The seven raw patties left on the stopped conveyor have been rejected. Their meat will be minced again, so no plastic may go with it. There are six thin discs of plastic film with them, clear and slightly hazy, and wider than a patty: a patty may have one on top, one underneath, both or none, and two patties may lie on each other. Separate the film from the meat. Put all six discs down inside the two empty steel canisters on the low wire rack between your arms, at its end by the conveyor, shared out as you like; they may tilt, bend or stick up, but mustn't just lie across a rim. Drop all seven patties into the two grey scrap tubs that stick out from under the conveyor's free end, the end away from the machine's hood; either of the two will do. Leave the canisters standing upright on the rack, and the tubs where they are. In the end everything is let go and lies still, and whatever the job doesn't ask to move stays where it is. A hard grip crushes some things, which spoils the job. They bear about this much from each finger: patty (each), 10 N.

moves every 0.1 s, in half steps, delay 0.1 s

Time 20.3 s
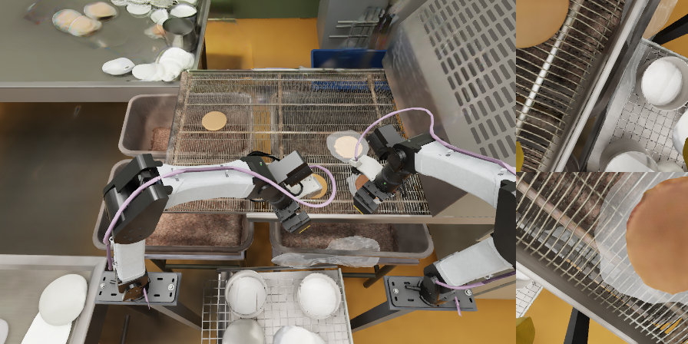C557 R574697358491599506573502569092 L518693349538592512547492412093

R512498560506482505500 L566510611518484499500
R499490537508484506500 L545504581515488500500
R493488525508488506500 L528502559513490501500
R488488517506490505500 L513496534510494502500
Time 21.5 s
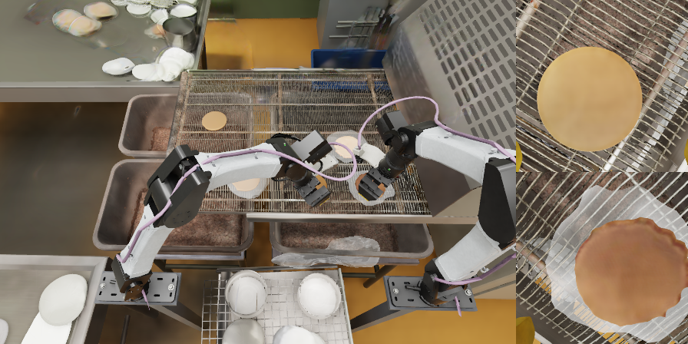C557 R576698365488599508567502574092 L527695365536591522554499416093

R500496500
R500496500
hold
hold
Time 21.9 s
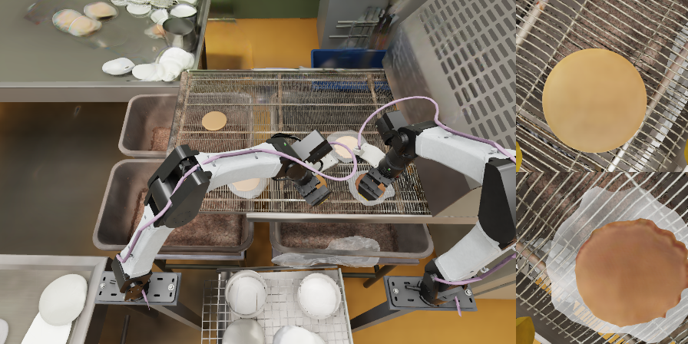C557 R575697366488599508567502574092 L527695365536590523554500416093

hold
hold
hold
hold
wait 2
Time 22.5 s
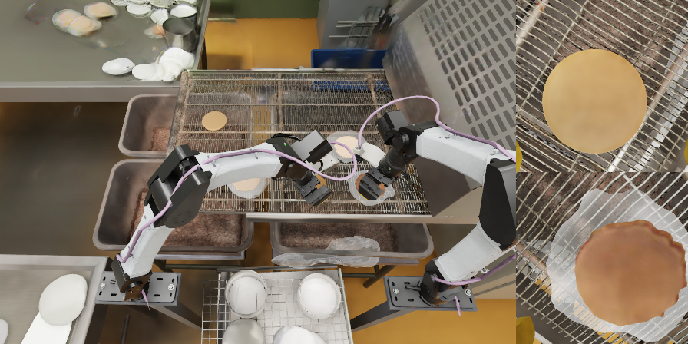C557 R575697366487599509567502574092 L527695366536590523554500416093

hold
R506512507 L506512505
R509522513 L512522512
R512540516 L516540518
R513556515493498497500 L515550524
R510566502488496497500 L511548520
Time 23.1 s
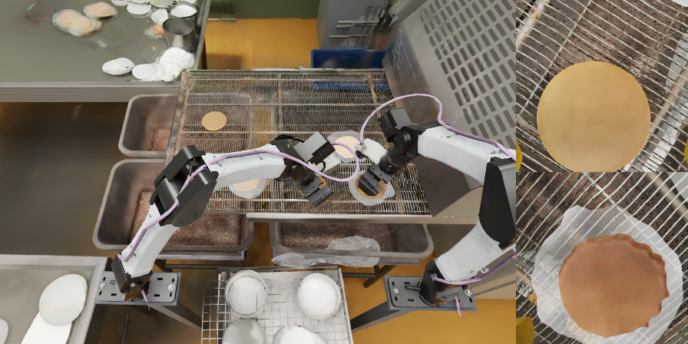C557 R576698370486598514568499573092 L530699367537590524554500416093

R505564494488496497500 L504542515
R501556487488496497500 L502530510
R501558478486496496500 L503524508
R503550475486496496500 L499518506
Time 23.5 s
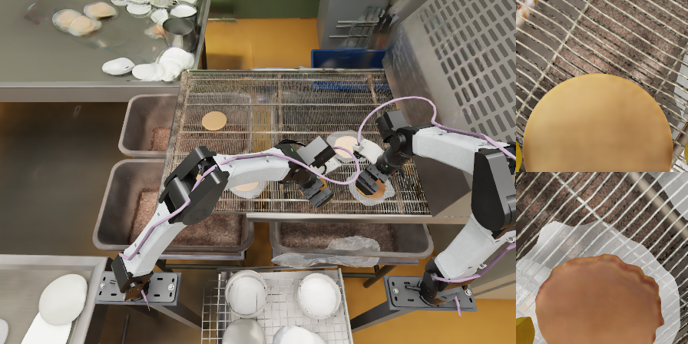C557 R576703373486598515568499573092 L532706370536590524555500416093

R503542473486496496500 L497512503
R503534475486496496500 L495506502
R502534477486496496500 L495506502
R502534477488496497500 L495506502
R502532477488496497500 L495506502
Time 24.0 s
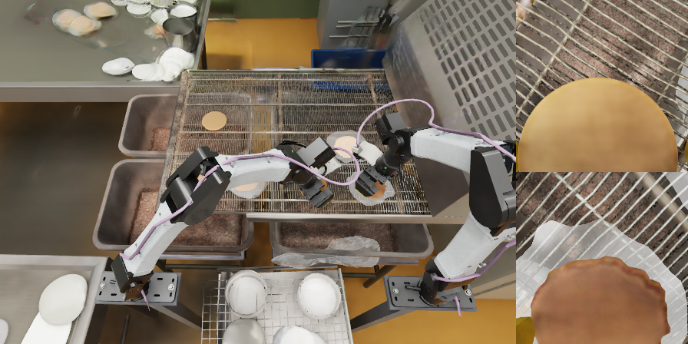C557 R577705373487598513568500573092 L532707370536590524555500416093

R503526479490496498500 L495506502
R501516487495498498500 L495506502
R501514487495498498500 L496506500
R503514488495498498500 L496504498
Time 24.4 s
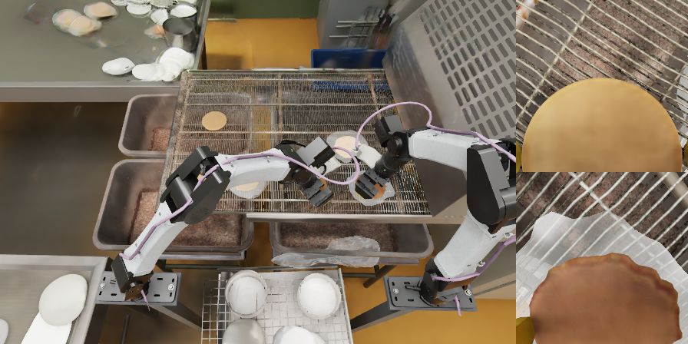C557 R577707372487598511568500574092 L532707370537590524555500416093

R503512488495500498500 L496504498
R503512488 L496506498
R503512488 L496506498
R503512488 L496504498
R503512488 L496504498
R503512488 L496504498
R503512488 L496504498
R503510488 L496504498
R503512488 L496504498
R503512488 L496504498
R503504488 L496504498
R503500488 L496504498
R500496489 L496504498
R500492489 L498504499
R500494491 L498504499
R500496491 L498504499
R500498491 L498504499
R500502491 L499504497
R500504491 L498504499
R500506489 L498504499
R500508489 L499504497
R500510489 L499504497
R501512487 L499504497
R502512486
R502510486 L499504497
R500512485
R500510485
R500510485
R502510486
R502510486
R502510486
R500510485
R500510485
R502510486
R502510486
R501498487
R503486488
R501482492
R500480491
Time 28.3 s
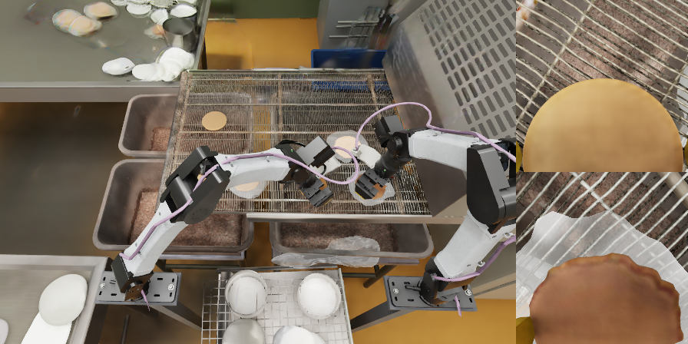C557 R577707371487599510567502574092 L532707370537590524554500416093

R499480497
R497480501
R498478504
R498478505
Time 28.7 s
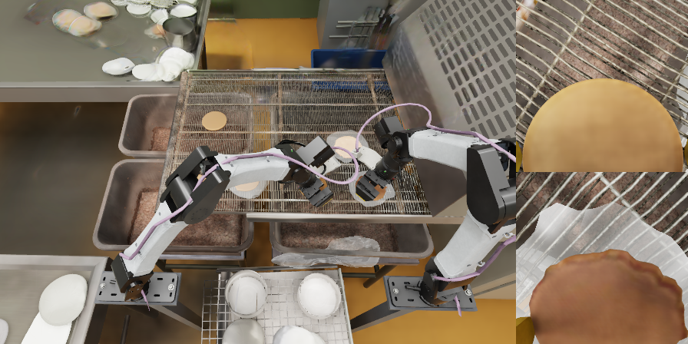C557 R577707370487599508567503574092 L532707370537590524554500416093

R498478505
R497478507
R496478509
R496480514506500501500
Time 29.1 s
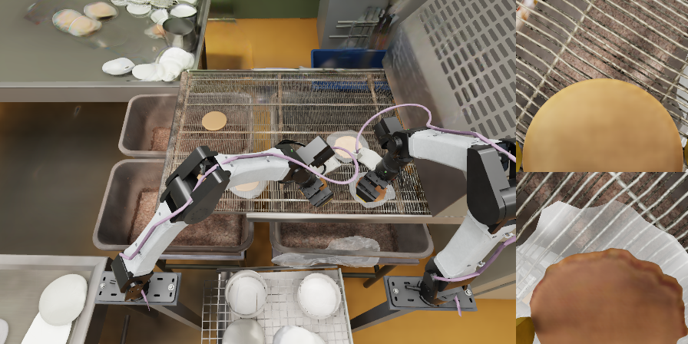C557 R577707368488599505567504574092 L532707370537590524554500416093

R496480518508500501500
R498482519510502502500
R496482518508502501500
R499488513
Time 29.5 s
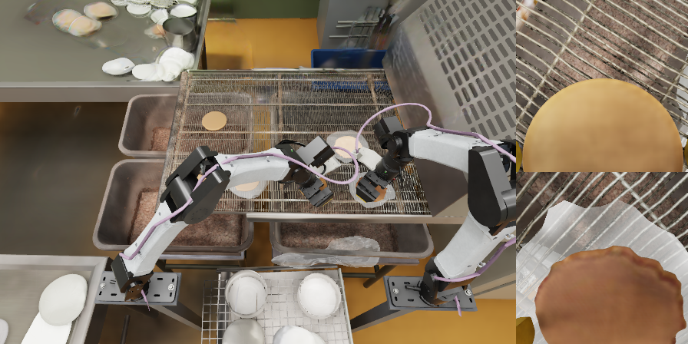C557 R577705369488599508567503574092 L532707370537590524554500416093

R499496508
hold
hold
hold
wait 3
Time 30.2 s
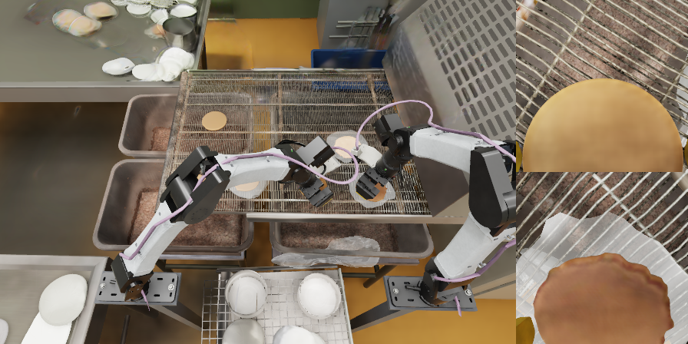C557 R576704370487599509567502574092 L532707370537590524554500416093

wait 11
R501504492
R500508485
R500508485
R500508485
R502506486
R502506486
R502506486
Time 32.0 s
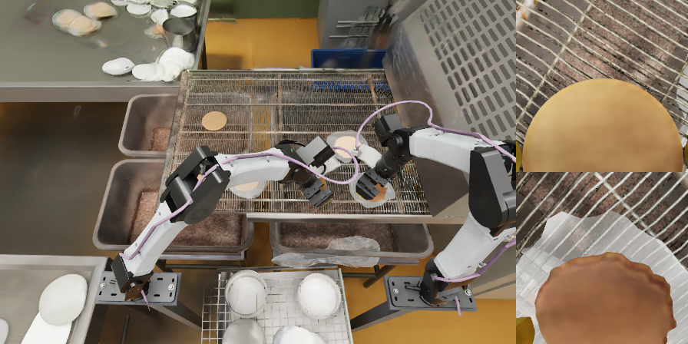C557 R576705369488599508567502574092 L532707370537590524554500416093

R500502491
hold
hold
hold
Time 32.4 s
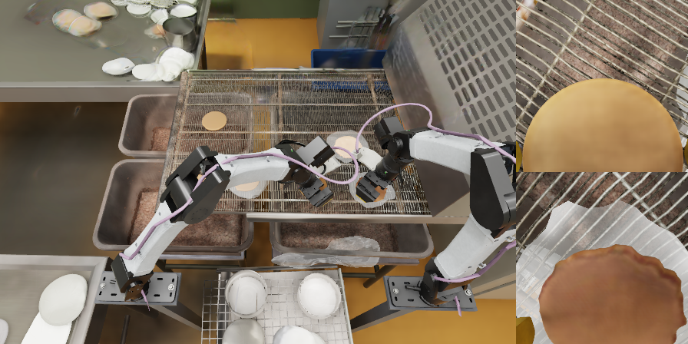C557 R576705368488599508567502574092 L532707370537590524554500416093

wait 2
R500502500
R500504500
R500506500
R500508500
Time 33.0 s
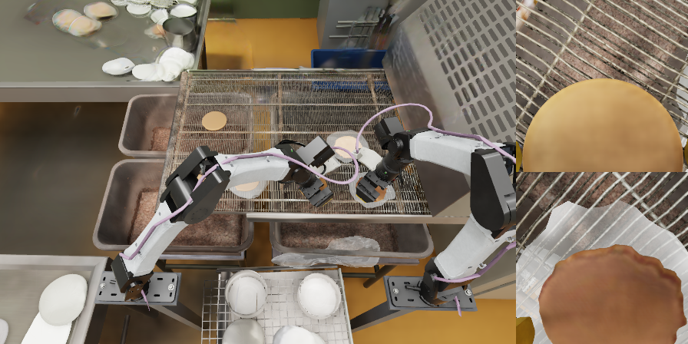C557 R576706368487599509567502574092 L532707370537590524554500416093

R501510498
R501514498
R501516498
R501516498
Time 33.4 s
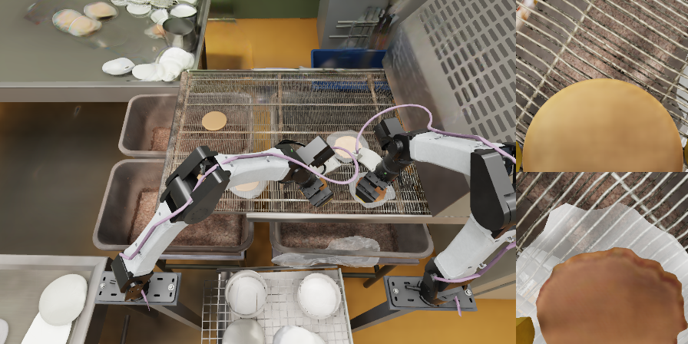C557 R576706368487599510567501574092 L532707370537590524554500416093

R502516496
R502518495
R502516495
R502516495
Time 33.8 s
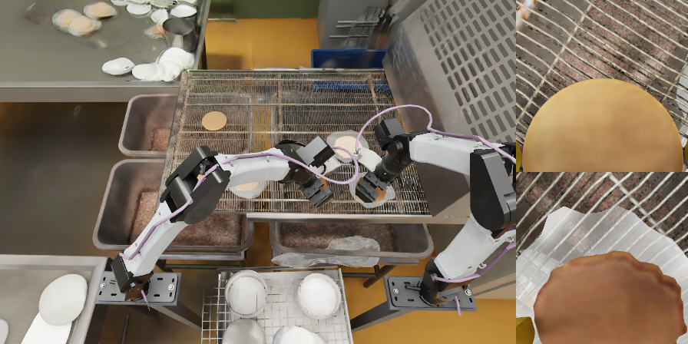C557 R576707369487599511567501574092 L532707370537590524554500416093

R502514495
R502514495
R502514495
R502512496
R501508498
R501504498
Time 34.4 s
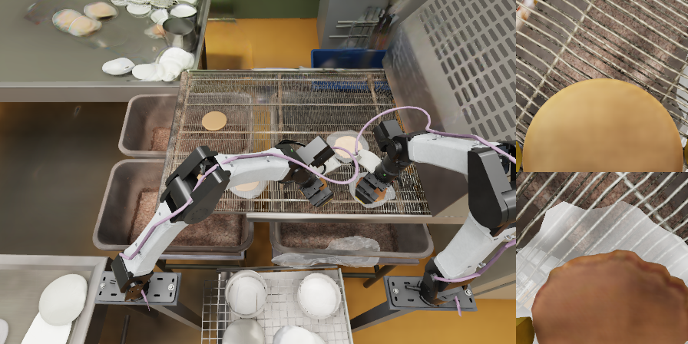C557 R576708368487599509567502574092 L532707370537590524554500416093

hold
hold
hold
hold
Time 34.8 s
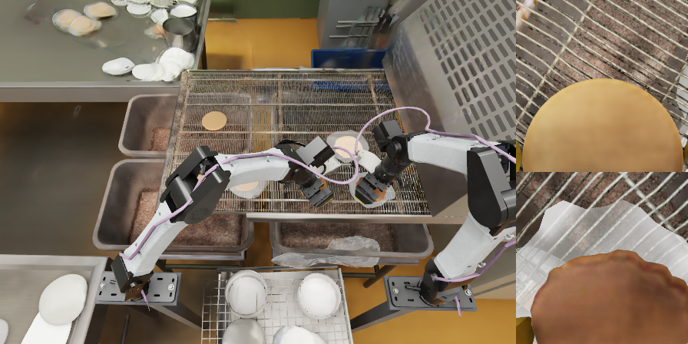C557 R577708368488599509567502574092 L532707370537590523554500416093

hold
L499502497500502500495
L499502497500502500495
L498502499500500500495
L498502499499500502495
R500502500500500500495 L496504498499500502495
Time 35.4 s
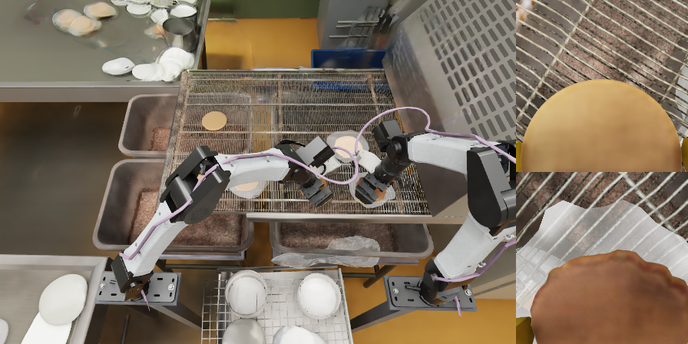C557 R577708368488599509567502574092 L532707370538590523554499416087

R500502500500500500495
R500502500500500500495 L500498500
R500502500500500500495 L503492503
R500502500500500500495 L506476505
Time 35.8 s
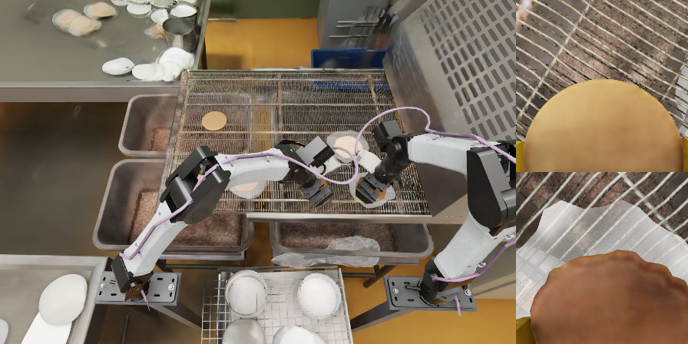C557 R577708368488599509567502574087 L532707370538590523554499416085

R500502500500500500495 L508460506
R499496502500500500495 L508444506
R499490506 L512430508505500494500
R499474508500500500509 L517426512507500490500
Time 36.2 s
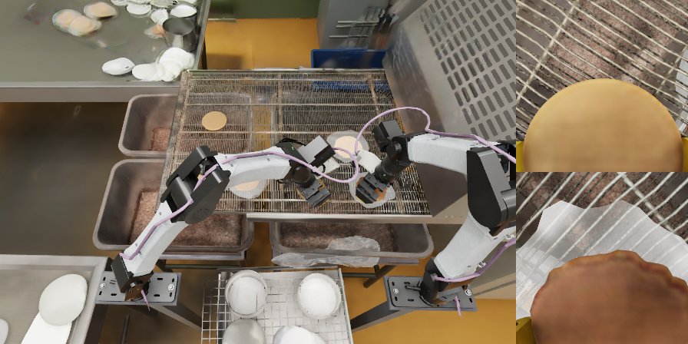C557 R577709368488599509567502574086 L530707369532593520554499416085

R498460510 L520422513508500486500
R497446512 L522422514508500486500
R496434518507500503500 L524422515509500484500
R493432525514500504500 L525422518511500485500
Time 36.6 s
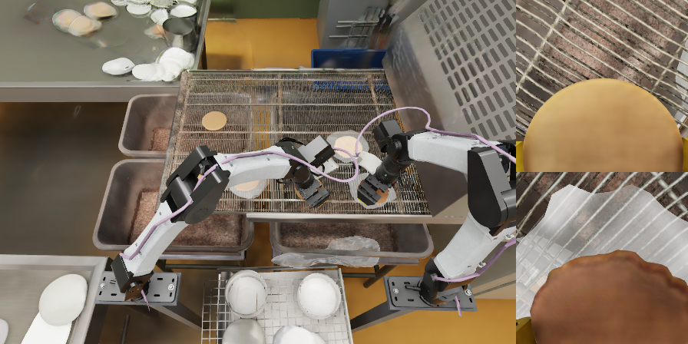C557 R578707365490599502567506574087 L529707368531593519554499416085

R493434530517500506500 L525422518511500485500
R492442532517500506500 L525422518509500484500
R493450530515500505500 L525422518511500485500
R493454530515500505500 L529424519512500483500
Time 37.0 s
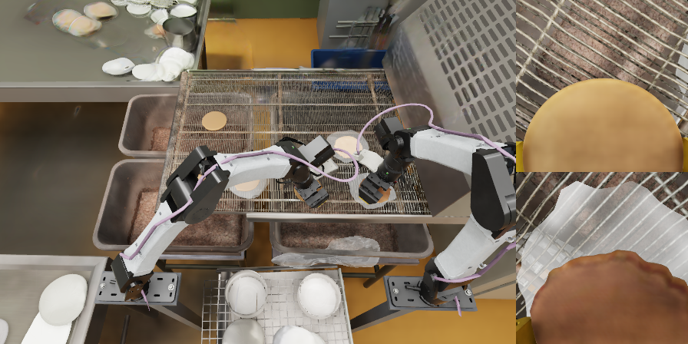C557 R577704365489599503567505574087 L529707368530594518554499416085

R494454528515500505500 L523432517509500484500
R494454528515500505500 L517444512508500486500
R494454528515500505500 L512464508506500492500
R493462525514500504500 L506486505
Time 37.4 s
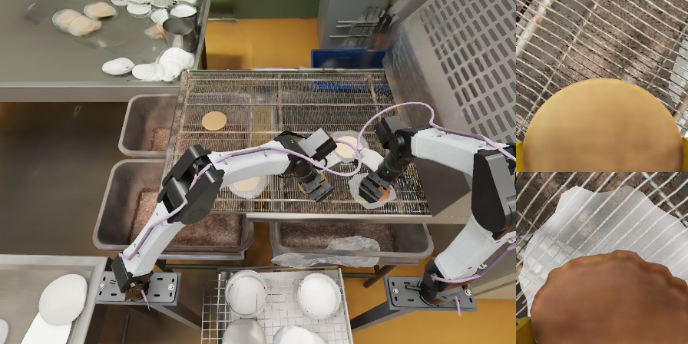C557 R577701367489599506567503574087 L532698370536590522554499416085

R496478514507500503500 L501504503
R498494504 L498508499
L498508499
L498508499
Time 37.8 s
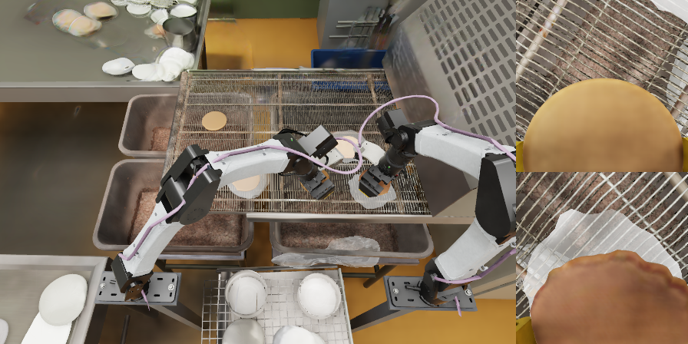C557 R576699369487599510567502574087 L532697370537590523554499416085

L498508499
L498508499
L498508499
L498510499
L498508499
L498508499
L498508499
L498508499
L498508499
L498508499
L483508499499498502500
L465506500499496502500
R486500507 L418506498497488503500
R471498516502500501500 L380486503499480502500
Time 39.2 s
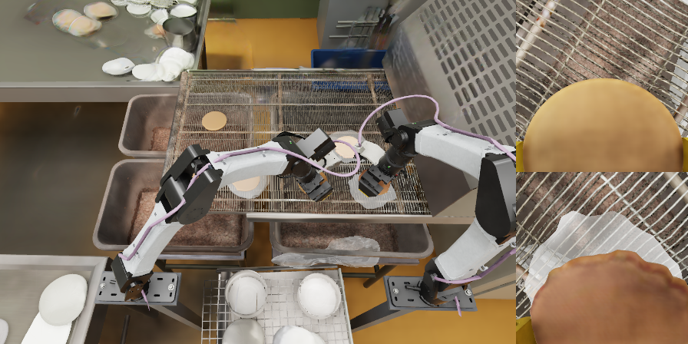C557 R576698369487599510567502574087 L529701370535591522555499416085

R431498537503500503500 L354464509500474500500
R396506550502502505500 L344458511501472498500
R369510562503504508500 L339470507499470497500
R360510567503508508500 L334484502498470499500
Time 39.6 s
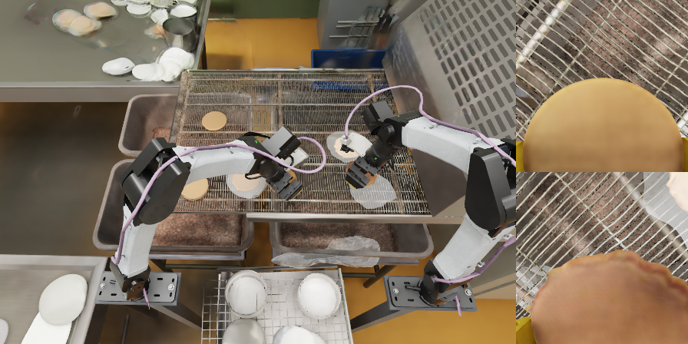C557 R561696377484598513564500577087 L501698371530592527566500425085

R355506573504510511500 L334490498497470501500
R355508575506510511500 L337490497496472500500
R359512570504512511500 L339488498497472501500
R360514568503510508500 L341490499497476501500
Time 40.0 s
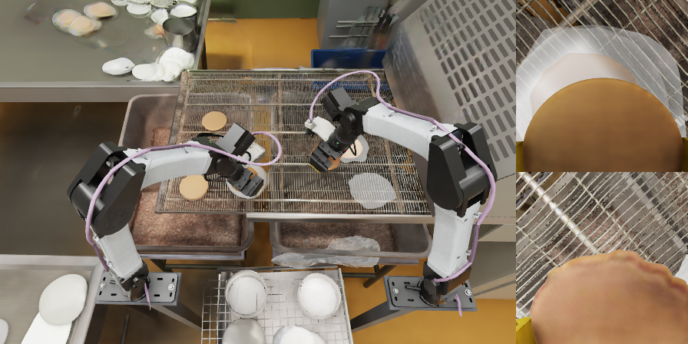C557 R536694391477595520564500577087 L472697372523593530579501439085

R381534556500510504500 L342492495496478500500
R402554548500510504500 L342496490494480499500
R444578527496510498500 L345498483494482499500
R474592515495510496500 L348500482492484499500
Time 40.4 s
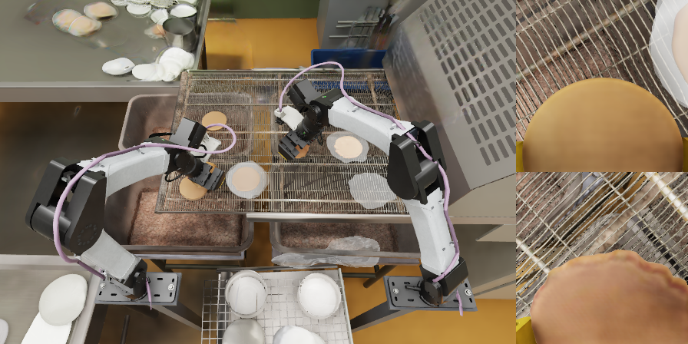C557 R517697400472594522565501576087 L443695374515593534589502455085

R490582507497508497500 L352504482493486497500
R497564501498506495500 L354508483493486497500
R506552492496506494500 L360516481493488497500
R508552486493504492500 L361522482494488495500
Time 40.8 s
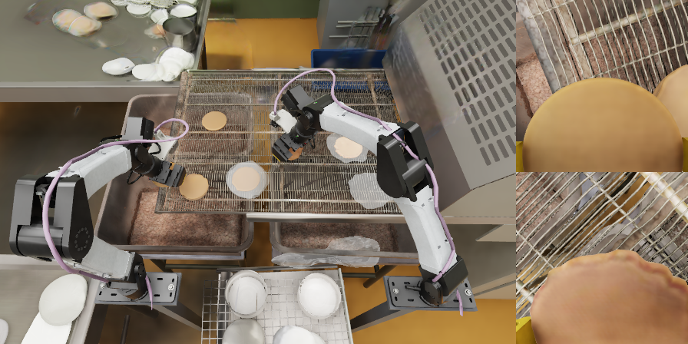C557 R515702403471593524566501575087 L413695374508594534596503471085

R509554484493504490500 L380530483494492495500
R509552484493504490500 L401540486492494494500
R511552485493504490514 L440532493494500493500
R509550484492504490508 L463518503499502493500
